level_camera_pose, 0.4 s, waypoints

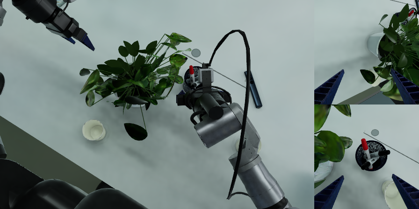R 139 890 259, -9 79 60, 100 5 8, 103. L -238 796 386, 46 87 -17, 75 -48 -45, 103. Camera 1032, 0 97 23, 100 0 0
R535723315491579560600505508103 L440699347546587483575452455103

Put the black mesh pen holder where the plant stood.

R537722315494578562600500510103 L438698348545588484576453455103
